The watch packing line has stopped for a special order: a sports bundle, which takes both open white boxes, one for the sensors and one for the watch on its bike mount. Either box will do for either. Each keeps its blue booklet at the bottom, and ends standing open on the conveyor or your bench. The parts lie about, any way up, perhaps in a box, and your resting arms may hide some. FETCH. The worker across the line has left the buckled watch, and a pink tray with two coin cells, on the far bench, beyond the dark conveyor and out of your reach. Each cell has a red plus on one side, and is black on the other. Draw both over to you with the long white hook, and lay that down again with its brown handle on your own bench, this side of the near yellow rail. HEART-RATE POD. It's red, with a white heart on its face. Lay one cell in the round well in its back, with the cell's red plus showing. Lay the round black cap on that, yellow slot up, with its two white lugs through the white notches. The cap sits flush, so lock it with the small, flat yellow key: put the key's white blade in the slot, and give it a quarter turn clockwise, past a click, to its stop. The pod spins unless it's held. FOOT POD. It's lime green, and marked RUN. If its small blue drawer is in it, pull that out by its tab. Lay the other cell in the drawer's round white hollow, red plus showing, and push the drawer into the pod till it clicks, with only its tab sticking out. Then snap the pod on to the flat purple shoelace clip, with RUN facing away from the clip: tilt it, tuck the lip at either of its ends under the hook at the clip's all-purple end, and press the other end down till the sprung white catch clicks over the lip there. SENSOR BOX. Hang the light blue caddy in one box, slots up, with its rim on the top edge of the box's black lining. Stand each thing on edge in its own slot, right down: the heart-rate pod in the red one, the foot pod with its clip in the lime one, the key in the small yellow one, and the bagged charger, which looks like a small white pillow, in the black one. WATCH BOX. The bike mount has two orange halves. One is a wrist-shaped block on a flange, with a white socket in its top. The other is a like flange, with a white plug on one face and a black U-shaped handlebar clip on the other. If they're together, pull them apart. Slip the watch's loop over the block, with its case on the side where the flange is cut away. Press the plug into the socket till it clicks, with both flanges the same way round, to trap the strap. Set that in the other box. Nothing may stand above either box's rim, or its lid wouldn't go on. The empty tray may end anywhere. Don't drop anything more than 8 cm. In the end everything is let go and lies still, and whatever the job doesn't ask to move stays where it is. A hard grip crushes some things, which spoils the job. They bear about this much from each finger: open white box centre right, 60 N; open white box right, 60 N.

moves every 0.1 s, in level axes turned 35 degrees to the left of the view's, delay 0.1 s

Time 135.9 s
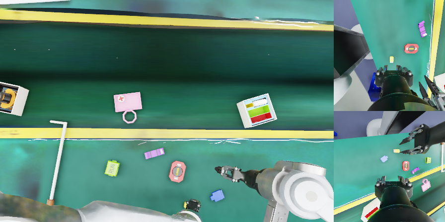C548 R522691365481596520437472572058e559586269 L489698353517597480574500567041e440562424

L500530501500500500490
L499534502501500501493e497543509
L502528502e493543511
L502516500
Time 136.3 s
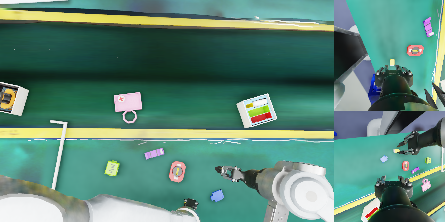C548 R522691365481596520437472572058e559586269 L488708352517597480575501567032e440572425

L503506502
L502501503500500499468
L501501502500500500468e495506504
L499501501500500500479e496506503
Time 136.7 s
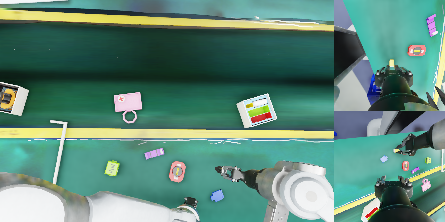C548 R522691365481596520437472572058e559586269 L489711352517596480574500567021e439577426

L500501500500500500480
L499501501501500500480
L499501502501500500480
L499489507497493502490
